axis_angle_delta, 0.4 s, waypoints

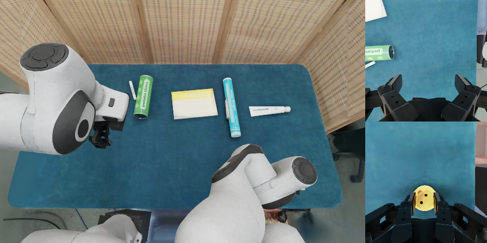R 252 -281 39, 0 0 -100, -100 2 0, 29. L 331 254 300, -1 1 -100, -100 2 1, 85. Camera 153 22 871, 37 3 -93, 10 -99 1

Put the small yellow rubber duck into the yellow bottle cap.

right position: -0.1 -0.1 2.6; rotation: 0.69 -0.50 -0.52 0.1; gripper: 4.7
